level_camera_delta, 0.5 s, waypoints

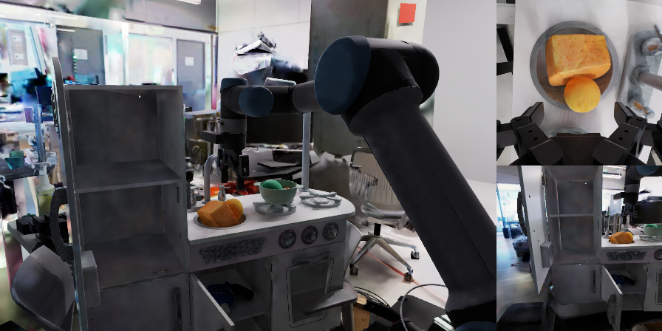R -48 279 1039, -3 100 0, -53 -2 85, 85. Camera 642, 0 21 98, 100 0 0

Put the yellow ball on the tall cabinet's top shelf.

R500513508499498496501
